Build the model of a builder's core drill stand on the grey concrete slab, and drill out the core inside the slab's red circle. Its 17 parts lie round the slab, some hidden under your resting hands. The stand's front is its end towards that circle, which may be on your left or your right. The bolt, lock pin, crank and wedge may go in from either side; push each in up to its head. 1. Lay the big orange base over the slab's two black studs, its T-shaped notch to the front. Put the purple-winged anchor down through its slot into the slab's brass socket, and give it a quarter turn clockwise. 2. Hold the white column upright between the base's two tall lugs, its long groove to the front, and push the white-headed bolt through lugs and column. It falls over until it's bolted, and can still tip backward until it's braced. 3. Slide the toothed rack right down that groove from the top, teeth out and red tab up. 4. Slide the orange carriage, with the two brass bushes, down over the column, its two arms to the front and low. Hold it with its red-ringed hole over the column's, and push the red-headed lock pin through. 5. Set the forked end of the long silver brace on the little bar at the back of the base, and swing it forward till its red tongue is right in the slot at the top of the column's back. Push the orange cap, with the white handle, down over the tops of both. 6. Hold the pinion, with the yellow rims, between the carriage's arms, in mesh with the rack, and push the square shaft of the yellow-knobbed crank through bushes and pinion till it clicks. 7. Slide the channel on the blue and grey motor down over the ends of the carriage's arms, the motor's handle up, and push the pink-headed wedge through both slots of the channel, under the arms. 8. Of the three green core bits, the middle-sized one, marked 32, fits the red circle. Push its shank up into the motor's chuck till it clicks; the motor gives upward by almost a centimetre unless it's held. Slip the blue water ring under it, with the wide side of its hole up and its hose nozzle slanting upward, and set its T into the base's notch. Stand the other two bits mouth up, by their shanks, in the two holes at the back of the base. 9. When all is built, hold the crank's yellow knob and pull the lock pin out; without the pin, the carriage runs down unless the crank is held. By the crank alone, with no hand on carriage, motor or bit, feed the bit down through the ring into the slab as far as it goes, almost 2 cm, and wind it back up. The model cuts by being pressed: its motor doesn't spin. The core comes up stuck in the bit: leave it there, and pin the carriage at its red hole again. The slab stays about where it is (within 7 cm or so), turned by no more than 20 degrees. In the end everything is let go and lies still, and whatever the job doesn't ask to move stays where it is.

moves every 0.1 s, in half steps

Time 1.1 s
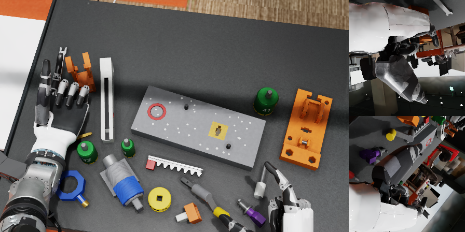C566 R529661291431507572556443560095e544639224 L450660347509439579504421438098e452635263

R508490499 L492488501
R516478497 L484478503
R524464500 L479464506
R527456506 L475456508
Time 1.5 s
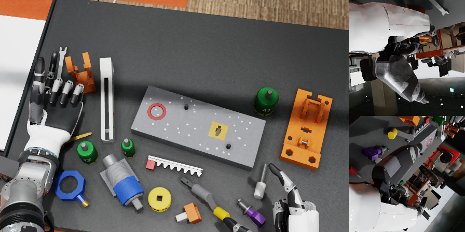C566 R531659289430509571556444561095e546638219 L448657348510440579505421439098e453638260

R531450505504502499500 L475452506
R537444504504500497500 L470448505
R535446504503496483460 L471444497508504511500
R530454507501492469460 L476442488512510524500
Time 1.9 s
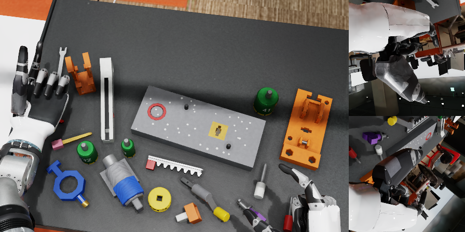C566 R536653289429514569550441563065e550634213 L443650348513439578507422438098e453639258

R524462508500490462466 L489454480514514534460
R522466509499488460487 L500462476515518540460
R520466509499488460494 L510472474517518540465
R520468509497490458500 L510476474517518542486
